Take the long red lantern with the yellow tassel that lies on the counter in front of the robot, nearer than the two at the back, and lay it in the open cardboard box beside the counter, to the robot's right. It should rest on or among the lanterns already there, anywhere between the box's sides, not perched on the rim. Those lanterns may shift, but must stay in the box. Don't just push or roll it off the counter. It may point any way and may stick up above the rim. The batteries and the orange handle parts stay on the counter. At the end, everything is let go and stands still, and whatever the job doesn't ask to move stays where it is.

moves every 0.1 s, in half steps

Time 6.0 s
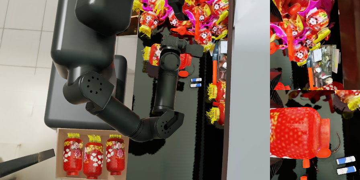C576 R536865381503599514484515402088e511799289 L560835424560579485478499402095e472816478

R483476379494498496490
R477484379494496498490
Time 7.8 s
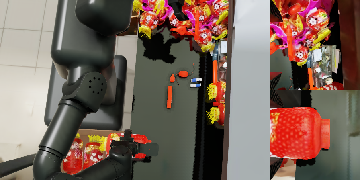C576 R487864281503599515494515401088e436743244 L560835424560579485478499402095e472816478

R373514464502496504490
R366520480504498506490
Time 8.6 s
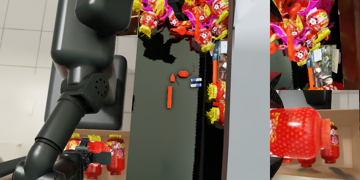C576 R442880276501598519495519402088e430737248 L560835424560579485478499402095e472816478

R454562500
R484542497
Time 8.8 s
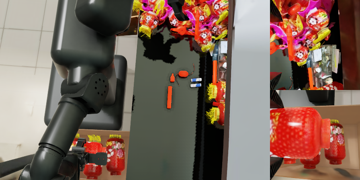C576 R438886276501598519495519402088e432742246 L560835424560579485478499402095e472816478

R490524499
R500510498
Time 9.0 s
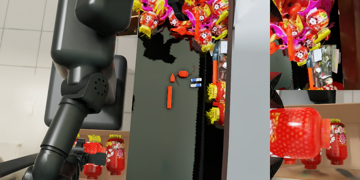C576 R437888276500598519495519402088e433744245 L560835424560579485478499402095e472816478

R502504500
hold
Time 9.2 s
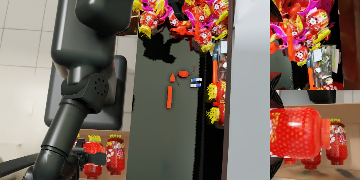C576 R437888276500598519495519402088e433744245 L560835424560579485478499402095e472816478

hold
R502514498
R502528498
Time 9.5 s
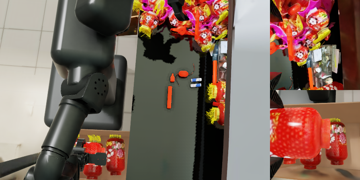C576 R438890276500598519495519402088e434747244 L560835424560579485478499402095e472816478

R500560500502498498490
R498586500
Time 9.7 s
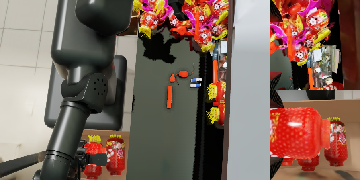C576 R438897277502598520496520402087e439754243 L560835424560579485478499402095e472816478

R496598498
R494598496
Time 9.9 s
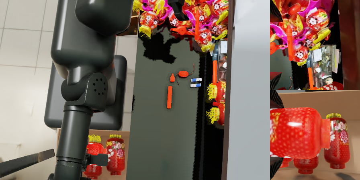C576 R439907277502598520495520402087e446765242 L560835424560579485478499402095e472816478

R494586496
R488574497
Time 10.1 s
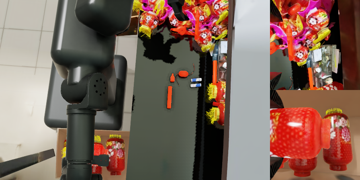C576 R439913276502598520496520402087e452772243 L560835424560579485478499402095e472816478

R490554499
R492542501e507540513
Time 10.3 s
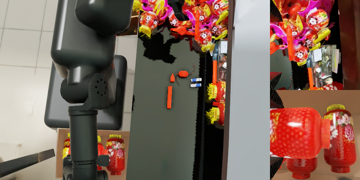C576 R438920276501598520496520402087e455780244 L560835424560579485478499402095e472816478

R494524498e497522508
R496514500
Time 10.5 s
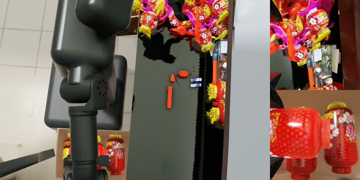C576 R438922276501598520496520402087e455782245 L560835424560579485478499402095e472816478

R496506500
hold
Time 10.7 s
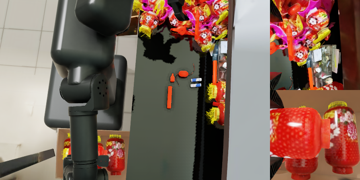C576 R438923276501598519496520402087e455782245 L560835424560579485478499402095e472816478

hold
hold
hold
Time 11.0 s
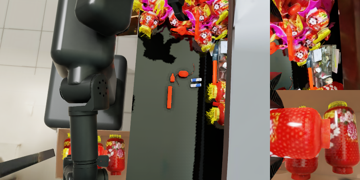C576 R437923276501598520496520402087e455782245 L560835424560579485478499402095e472816478

R500500502500500500514
R502502502500500500509
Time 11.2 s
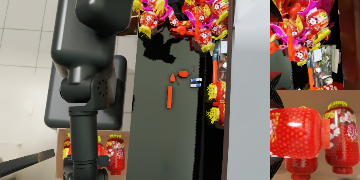C576 R438923276501598520496520402089e455782245 L560835424560579485478499402095e472816478

R500496500500500500507
R500492498
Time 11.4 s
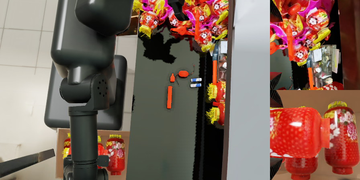C576 R438923276501598520496520402094e455782245 L560835424560579485478499402095e472816478

R500470494
R500452494
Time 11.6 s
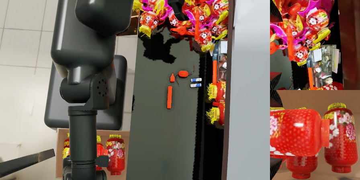C576 R438919275501598520497520402094e453778244 L560835424560579485478499402095e472816478

R499428486
R501412486
